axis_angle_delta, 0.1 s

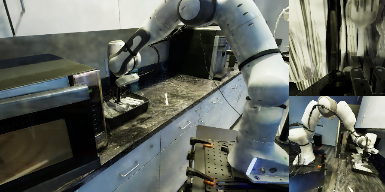R 653 -241 63, 8 -7 -99, 47 88 -3, 11. Camera 233 617 509, 26 -88 -40, -96 -28 -1

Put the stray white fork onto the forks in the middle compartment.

position: 0.4 0.5 0.0; rotation: 0.74 0.21 0.64 2.3; gripper: 2.5
